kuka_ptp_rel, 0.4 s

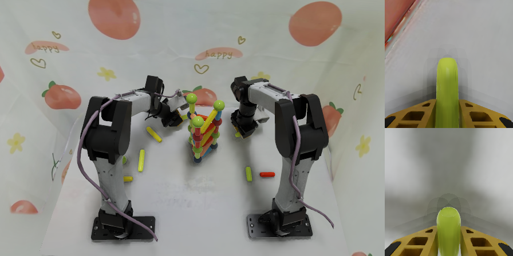R joints 14 114 80 -59 1 76, 341 -169 32, -6 -2 -100, -89 -46 6, 17. L joints -12 118 74 -25 32 48, 415 76 31, 20 -58 -79, -92 -38 5, 17. Camera -124 20 829, 52 0 -85, -1 -100 -1

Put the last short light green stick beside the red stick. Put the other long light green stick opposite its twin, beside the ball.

R: PTP_REL {A1 0.12, A2 -0.38, A3 0.92, A4 -3.31, A5 0.11, A6 0.13}
R: GRIP(11.7)
L: PTP_REL {A1 0.65, A2 -0.76, A3 0.26, A4 -3.90, A5 0.19, A6 0.77}
L: GRIP(11.7)
